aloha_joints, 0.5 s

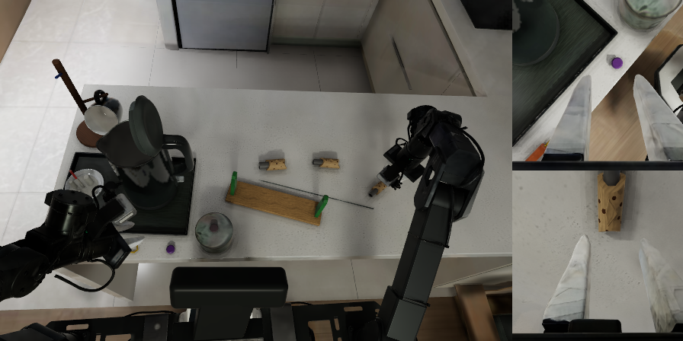R joints -18 146 -123 63 -2 -146, 431 -481 72, 4 -4 -100, 79 62 1, 37. L joints -25 77 -29 4 -15 20, 216 192 189, 43 -48 -77, -75 -66 -1, 33. Camera -5 -3 871, 48 -9 -87, -2 -100 9
[-0.434, 1.349, -0.512, 0.064, -0.261, 0.350, 0.34, -0.315, 2.553, -2.151, 1.101, -0.035, -2.551, 0.39]

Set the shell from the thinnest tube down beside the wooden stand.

[-0.434, 1.349, -0.512, 0.064, -0.261, 0.350, 0.35, -0.311, 2.579, -2.013, 0.957, -0.046, -2.556, 0.40]
